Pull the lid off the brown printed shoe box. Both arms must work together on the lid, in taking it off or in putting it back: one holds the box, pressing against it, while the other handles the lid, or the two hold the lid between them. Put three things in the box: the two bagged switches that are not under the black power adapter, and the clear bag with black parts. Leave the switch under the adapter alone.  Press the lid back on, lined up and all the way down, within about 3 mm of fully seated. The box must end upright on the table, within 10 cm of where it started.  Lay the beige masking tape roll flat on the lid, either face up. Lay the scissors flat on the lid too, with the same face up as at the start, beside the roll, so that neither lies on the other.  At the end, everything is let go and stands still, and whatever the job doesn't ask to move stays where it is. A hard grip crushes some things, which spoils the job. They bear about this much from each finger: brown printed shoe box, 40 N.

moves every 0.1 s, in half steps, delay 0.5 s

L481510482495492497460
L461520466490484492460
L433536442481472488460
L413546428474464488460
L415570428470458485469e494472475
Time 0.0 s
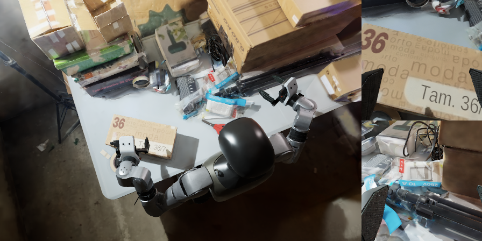C575 R583720351434529569573503568083e603726282 L457722297503560580600494501082e478717237

L428584437467458483485e493480489
L450600454466462477500
L460610462464462478500
L470598470467468481500
L475582471472472486500
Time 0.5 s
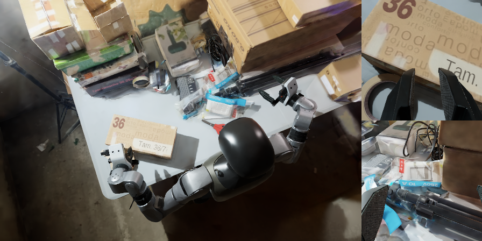C575 R583720351434529569573503568083e603726282 L447730286496570571597486519014e478715233

L487548480482484494500
L493522487491492498500
L495502495
L495498497
L496496499
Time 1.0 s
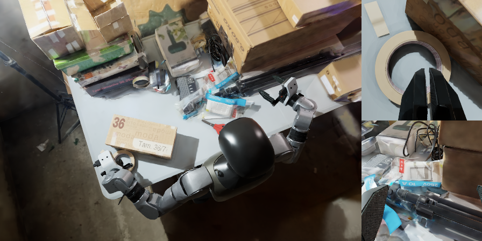C575 R583720351434529569573503568083e603726282 L437750278491586550585480549003e476714236

L494494501
L496496501
L496496501
L496496501
hold
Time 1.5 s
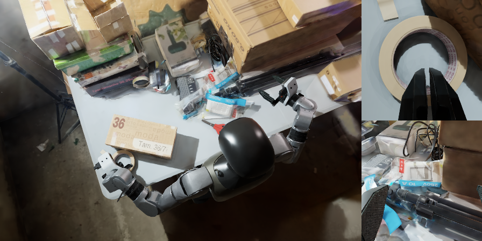C575 R583720351434529569573503568083e603726282 L436755276491589545582480554003e476715237

hold
hold
hold
R480502494499494496460 L498520500
R462506488501488494460 L499540502
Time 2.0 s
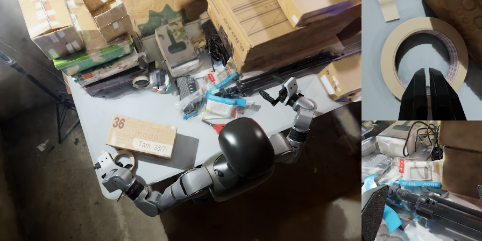C575 R583720351434529569573503568083e603726282 L436755276491589545582481554003e476715238

R431510479501476487460 L498552500
R414514475501470485460 L499554496
R395516471500464482469 L492536475
R388516469500462482485 L486520458
R383516466502462481500 L479508445
R383520464502462481500 L473502439
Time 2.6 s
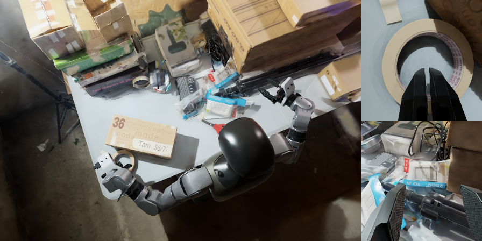C575 R579720350431530566570502572044e603726283 L435758276490588545582482554003e476716238

R385520464499462480500 L477506436
R386522463499462480500 L477506436
R391522464499462480500 L479506437
R393524464497464480500 L481506437
R393526466497464478500 L490506459
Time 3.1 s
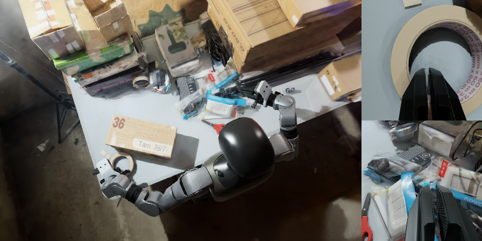C575 R557723344421539546548494587004e602726287 L432763270490589545583482553002e477716237

R393528464497464478500 L496508476
R393530464497464478500 L508484498
R391530464497464478500 L514458507
R396528469499464478500 L535434525499516502500
R400526470501466477500 L551424541503532505500
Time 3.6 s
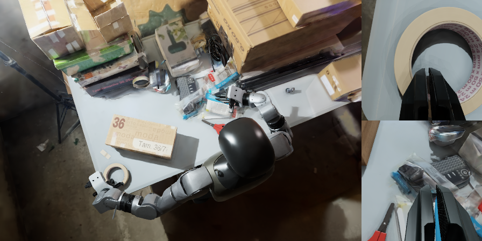C575 R534726337416549525522487597004e597724301 L427762259490588547583481553002e475712235

R410522474502470481500 L569420549506550507500
R414518477502472483500 L582420552506556509500
R424514483501474487500 L589424553506562509500
R427510486501476487500 L591426553507564511500e510460465
R436508488502480489500 L596444549506564509500e510460471
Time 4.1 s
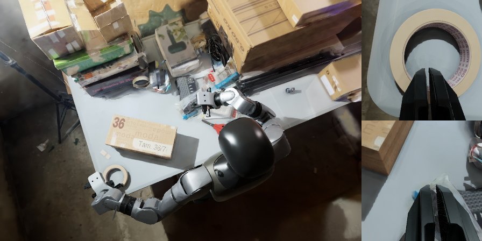C575 R508731329422562499489488599004e579719317 L429755258491589544585484550002e476709231

R440504490504480491500 L603456552508564506500
R446502490504482493500 L607474553510562506500
R447500492505484495500 L608484548508562506500
R453498493503484495500 L596496539505554505500e499486496
R458496496503486495500 L585502529502544501500e494482499
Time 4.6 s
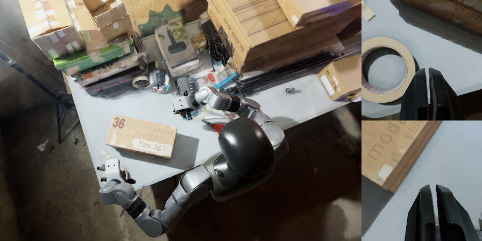C575 R491735323432571483468492594004e562711321 L446740268505589545599490509002e479704223

R473494498503492497500 L551504517500526498500
R486492501 L526502506501510496500
R493488504 L508504498
R492486500505496503500 L505504497
R492484500505498503500 L503504497
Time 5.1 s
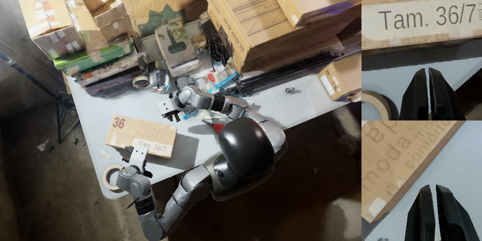C575 R480738320439575475456494589004e551705319 L467735278520588543593497464002e480700221

R491484498505496505500 L503504497
R493488497 L501502498
R496490499
R496494501
R498496500
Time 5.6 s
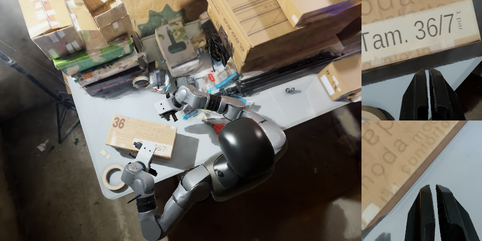C575 R479739321441576474454495589004e548703318 L471735280524588541589497455002e479698221

hold
hold
hold
R501524498499498496500 L504524499
R503548495499494494500 L508548498502502500500
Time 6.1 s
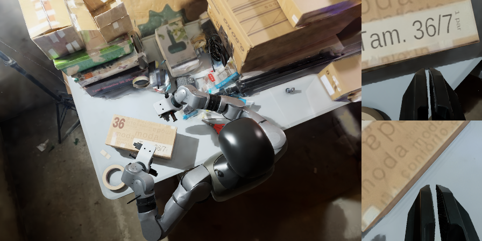C575 R478737320440576474453493588004e547702318 L472735280525588542590496456002e479699221

R503556487499494494500 L510554506
R503550479499496496500 L508544515
R500528475 L507524521
R496514476 L507512519
R496506476 L505504519
R498506474 L506500523
R498506474 L505498519
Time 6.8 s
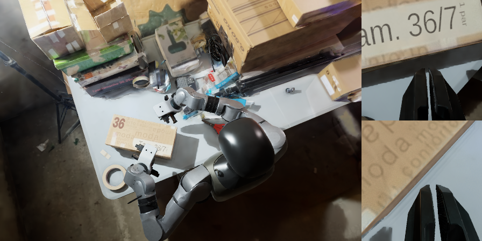C575 R478743319442577472450494587004e546704317 L473742280526587543590495457002e481701220

R499504471495494497500 L506496515504506501500
R499504469493492497500 L505494513507506503500
R499504469493492497500 L505492513507506503500
R499504469494492499500 L505492513507506503500
R499504469494492499500 L505492513507506503500
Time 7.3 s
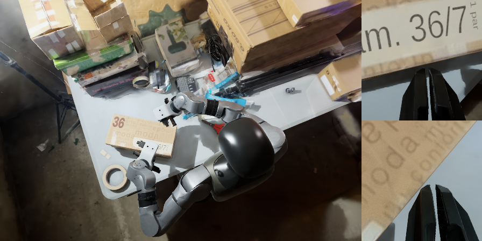C575 R478745318442578477453491588003e547706315 L474745283525588540591493458002e478702223

R499504469494492499500 L505492513507506503500
R499504469494490499500 L505492513507506503500
R499504469494490499500 L505492513507506503500
R501504469494490499500 L513492513506510501500
R503504470491490498500 L522492513506514501500
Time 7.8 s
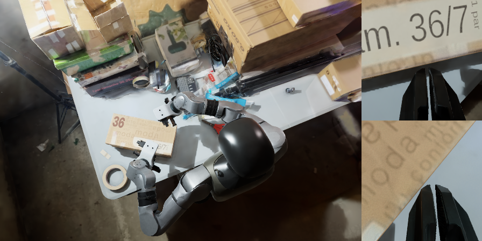C575 R478745318442578478454491588003e547706315 L474745283525588540591493458002e478702224

R510504473489488498500 L542492513506520499500
R516504474487488499500 L559492513507526494500
R520502473484486500500 L579492514510534489500
R522500472480484501500 L590492518515538484500
R521498468477482499500 L597490520524542482500
R519496467475482500500 L593490521531542482500
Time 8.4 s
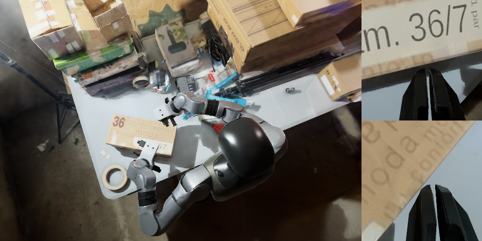C575 R478745319442578478454490588003e547706316 L474745283525588540591493458002e478703224

R514496464473482500500 L575490523536536487500
R510496463475484500500 L555490524537530493500
R501498463478486501500 L536492522532522497500
R495496460482488500500 L523492519527516500500
R493496463485488499500 L510494516519510502505
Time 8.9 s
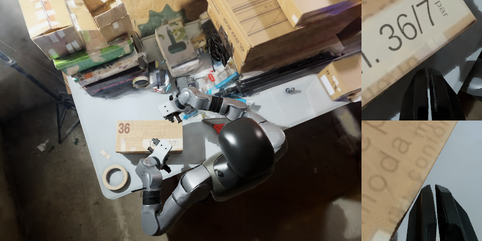C575 R483746321444578471451497587003e550707318 L490745284543582538578487439002e479704224

R495496462488490501500 L506492515513504503505
R498496466488490501500 L499494515509502504500
R498496466490490500500 L499494513509500504500
R498498466490490500500 L499494513509500504500
R498498466490490500500 L499494513507500504500e494494501
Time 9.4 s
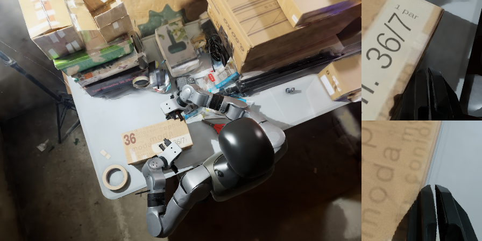C575 R485746320445575463448504585003e551706318 L500745286556571543566493425001e483708222

R498498467490490500500 L497494513507500504500e493494504
R498498467490490500500 L497494513507498504500
R498498467490490500500 L497492515509498504500
R498498467490490500500 L497492515509498504500
R498498467490490500500 L497492515507498504500
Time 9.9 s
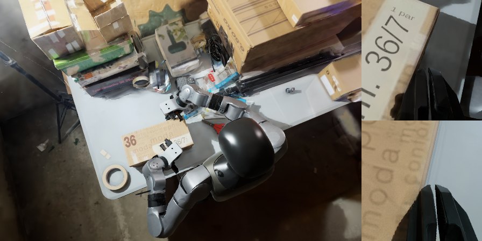C575 R484746320445574462447505585003e550706318 L501745286558569543564495423001e483708221

R493498479490490500500 L507494494507498504500
R490496492489490498500 L514494472507500503500
R488498501492492500500 L512486474509502504500
R492502520 L509482488507506503500
R498502519 L506474501505504503500
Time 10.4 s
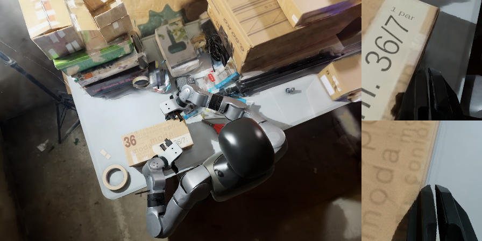C575 R484746320445574462447505585003e549706318 L501745286557570543564495423001e483707221

R500496510 L506474501
R503482503 L508466500
R502468500 L508460500
R501450498 L508456500e485474499
R502446491 L508456500e485472499
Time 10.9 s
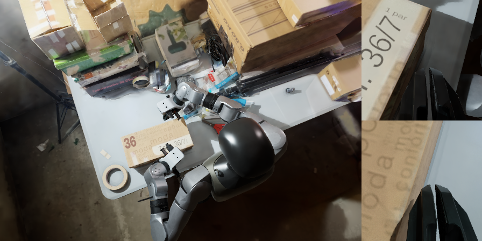C575 R482745319447572456443508582003e544701316 L501743283554569547566499425003e487705217

R528460489493494489500 L492470500500500500500
R554474485489488480500 L476484502500494500500
R592484482484478467500 L451498501497486503500
R615488475478472460500 L436500501495480503500
R615494475481476463500 L420502500495476505500
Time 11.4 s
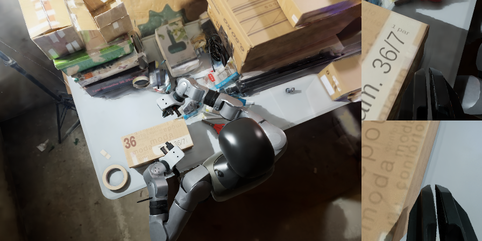C575 R482739321447572456443507582003e545699318 L502736283554570547565499424003e486702216

R604496471487482470500e561488533 L408502501493472506500
R577504469496494482500 L402502501494470508500e484488510
R556510468503504493500 L398500502492470510500
R534514471510514506500 L398500502494470508500
R524514478517522512500 L398500504494470508500
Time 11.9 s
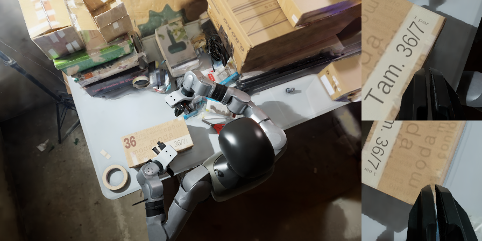C575 R498732319466576445437525574003e552698323 L493734283548572550572499431003e484700217

R510512481523528519500e553526500 L398500502494468508500
R505512485526532525500e547534491 L397502500492468508500
R502516483527534527500 L397504498492468508500
R498518484530536530500 L399504497492470508500
R498516490534538531500 L409504497492472508500
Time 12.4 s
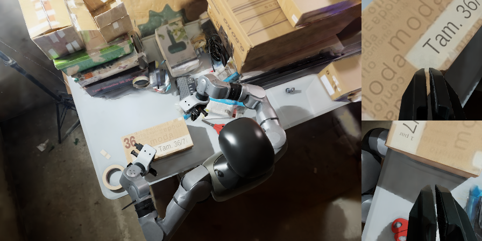C575 R513735315472580447440528575003e566699328 L472735283533577555586500449003e481698219

R499514494536538531500 L418504499492476508500
R498512500533534525500 L436502499493482506500
R500510502527530520500 L448502498495486505500
R503510503517518510500 L471500499497492505500
R504506501507508504500 L486498501
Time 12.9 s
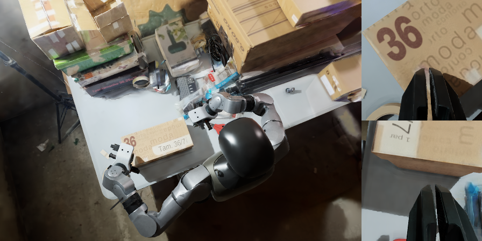C575 R514739311450581469454505589003e575709325 L453735284518580557595502468003e476696224

R502506500 L495494503
R503508497 L497494503
R503508497 L497494503
R503508495 L497494505
R501506498 L497494505
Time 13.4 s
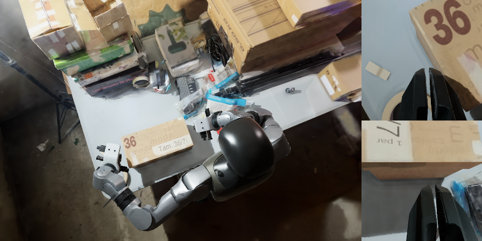C575 R513741310432573500476478595003e578721315 L440736283508583555598503481003e472695229

R502504500 L497494503
L499496502
L499496502
hold
hold
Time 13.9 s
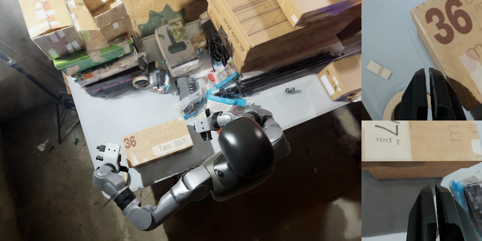C575 R513742310432573500477478595003e578721314 L440736283507583555598504481003e472695229

hold
hold
R492510494498496499500 L494526508505494495500
R482520486493492497500 L487550513510488489500
R476524485493492497500 L499560513507486488500
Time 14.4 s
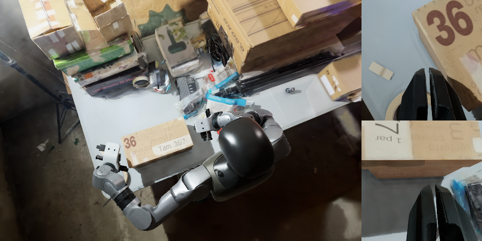C575 R513742310432574500477478595003e578722314 L439736283506583555598505481003e472695229

R474518486496494499500 L515560505503488487500
R475508489 L526536504500496492500
R476502493 L527518508
R478498495 L527506508
R478500495 L527506508
R482494494 L527502508
R484490492501496504500 L526502506503504493500
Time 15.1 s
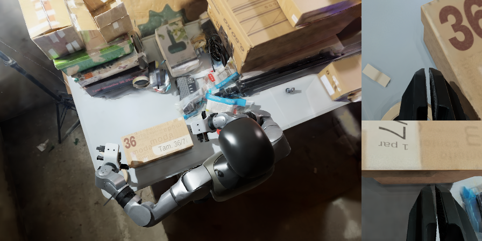C575 R510746307434575495473482595003e577722314 L438743286506580559599502488003e472699231

R485486489499494506500 L526504506504506491500
R485486489500494508500 L526504506504506491500
R485486489500494508500 L526504506504506489500
R485486489500494508500 L526502506502506489500
R485486489500496508500 L526504506502508489500
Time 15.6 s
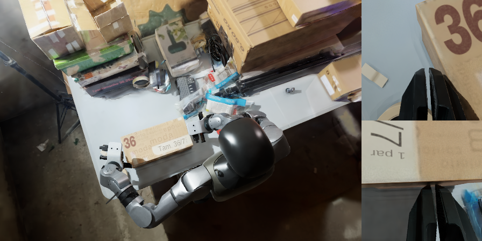C575 R508748307436577497475483595003e573723313 L439745287501581558600505491002e473700230

R485486489500496508500 L526504506502508489500
R497486486500486508500 L543504482504498491500
R508486482500476508500 L560504459504490491500
R517486475497468507500 L575500443504482491500
R515484468497464507500 L572492446504480493500
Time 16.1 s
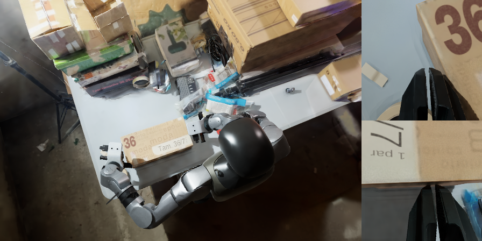C575 R508748307436577497474483595003e573722314 L439745287500581559600505492002e473700229

R512484464496464509500 L569488451505480497500
R510482465496464509500 L567488453505482497500
R501468471496474509500 L546476479505492497500
R490454476496482509500 L527464500505500497500
R485430481496490509500 L515442513505506497500
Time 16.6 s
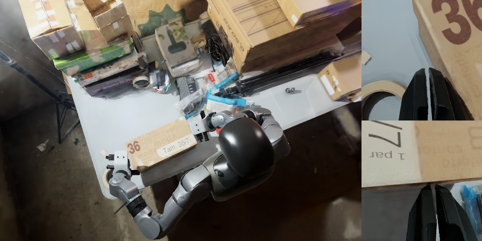C575 R511748308437577493467481592003e578720316 L447746277496582558600503503002e480701221

R486414483498492509500 L521432509504506493500
R488432484498492509500 L525450509502506491500
R490460484498492509500 L527478508504506491500
R492482483496492507500 L529498508504508489500
R490484484497492507500 L528504506504508489500
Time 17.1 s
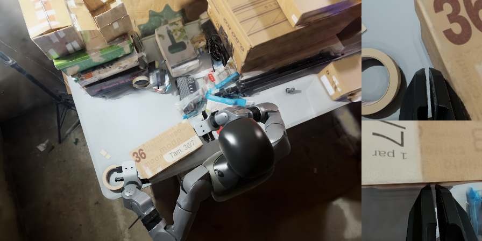C575 R514745306439577483454482587003e582716319 L453742269487581558599505515002e491700212

R488484484498492509500 L528504506502508489500
R488484484498492509500 L526504506502508489500
R488482484498492509500 L526504506502508489500
R488482484500492508500 L526504506502508489500
R468482505498492509500 L508504527502508489500
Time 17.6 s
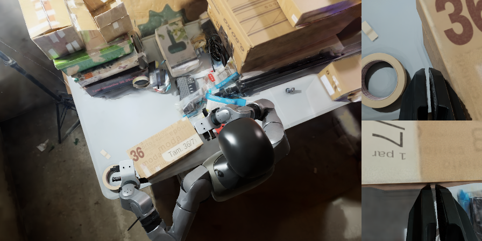C575 R514737306438577483454483587003e578714321 L452734269485580558598506517002e490697212

R451484526498492509500 L489504548502508489500
R429484548498492509500 L467506567502508489500
R419486556500492508500 L461514571501506485500
R413484560500492510500 L457516572501504485500
R415484559498490511500 L458518567499504486500
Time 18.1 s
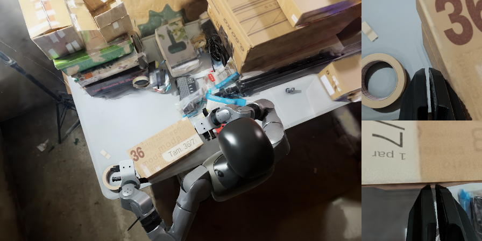C575 R514737306439577483454483587003e577713322 L452734270486580558599506516002e488697213

R420482552498490511500 L463518562499504486500
R425480549498490511500 L466518557499504486500
R435480536500492510500 L474520545499504486500
R443478528500492510500 L482522535497504488500
R459498508500492508500 L499544515497504488500
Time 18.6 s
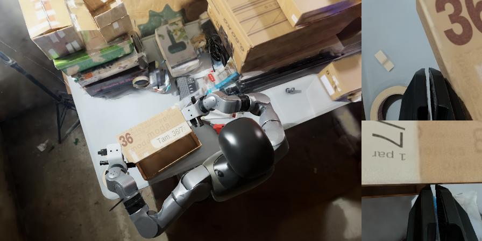C575 R502738320439577483455484588003e571708325 L440732285486579559599507515002e475695225

R474516494500490508500 L513562501497506488500
R482538484500490508500 L518580498498506490500
R481550482500492510500 L515582503501506494500
R480566484500492510500 L515594505501506496500
R480574486500492510500 L514602505501506498500
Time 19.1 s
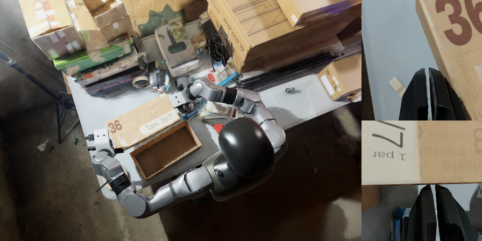C575 R491739332438577483455483588003e562704325 L429733297487579559599505515002e467692239

R480562486500492510500 L514592505501506498500
R481546488500492510500 L514576505500506498500
R479526489502492510500 L515556505499506496500
R481518488500494508500 L516544507499506496500
R481502488500494508500 L516528507501506496500
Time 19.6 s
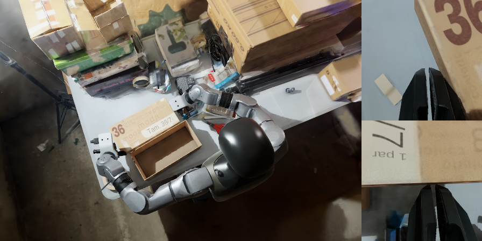C575 R491754332439577482454484588003e560709322 L429750296489580558599502515002e468700241

R481492488499494506500 L518516506501508496500
R485492489 L519508510503508495500
R487492489 L521506511503508493500
R487492487 L521506511503506493500
R489492486 L522506513501506494500
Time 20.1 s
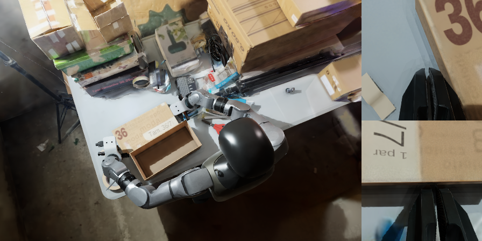C575 R491766331438576482453483587003e556712317 L429762295488581558599503516002e470708244

R487492487 L520504514503506495500
R487492487 L520504514503506495500
R487492487 L518502514503508495500
R487492487 L518502514503508495500
R487492487 L517502512503506495500
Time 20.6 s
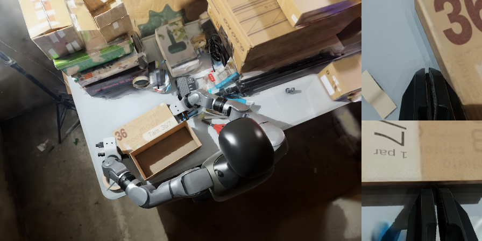C575 R490766332437576481453482586003e555712317 L429763295488581558599503516002e470709245

R487492487 L519502512503506495500
R487492487 L519502512505506495500
R487492487 L519502512505506495500
R487492487 L518500514505506495500
R487492487 L518500514505506495500
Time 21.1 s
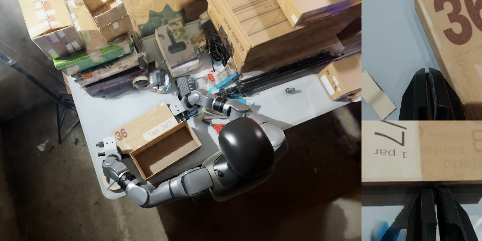C575 R490766332437576481452482586003e555712317 L429764295488581557599504515002e470709245

R487492487 L518500514505506495500
R503492497 L501500506505506495500
R520494506 L485502495505506495500
R517488502 L481500490
R509482504 L482500477
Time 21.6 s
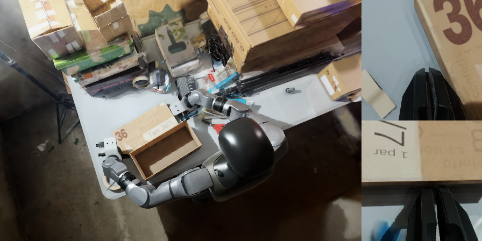C575 R490766332437576481452482586003e555712317 L429764295488581557599504515002e470709245

R498462500 L495470487
R493446497 L496438493
R496428499 L511414512498506500500
R496416499500500502500 L527410527500514500500
R512422509505502497500 L552424547496532501500
R526434514511502493500 L573438559494546501500
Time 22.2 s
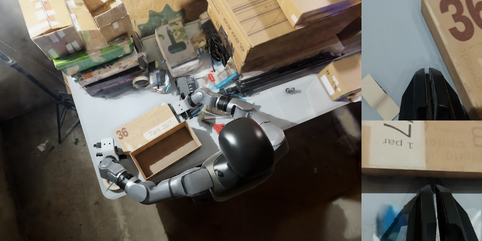C575 R494765333437576480451482585003e559713319 L427763294493580560599500512003e469708247

R556450528517504486500 L590450567490556502500
R574458536524504480500 L594458560485560506500
R593462544530504472500 L599466561481560507500
R597464547532504472500 L602474558480558509500
R601466552534504471500e556464509 L615492559478554509540
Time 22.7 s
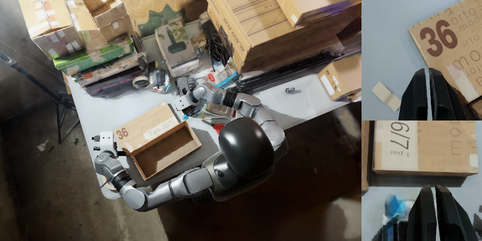C575 R497753334440578483451481585003e566709323 L433746299499581559600502499003e467699244

R599468555532504472500 L625508561476552512540
R595470564534504471540 L630524562477542514540
R599478571534506471540 L629536558477534516540
R589488580533504474540 L626544556477528518534
R585494589529504477540 L625544559480526519518
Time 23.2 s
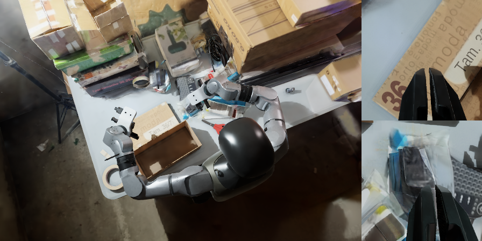C575 R517747343456590500450475583003e578701328 L455735316522585548589503454009e465696254

R571502592526504479534 L619544560480524521505
R568504595524504482518 L613544560482522521500
R549502579522504487505 L582534551486516520500
R538498567518504490500 L561526541492512516500
R520490542512504497500 L522512526497504513500
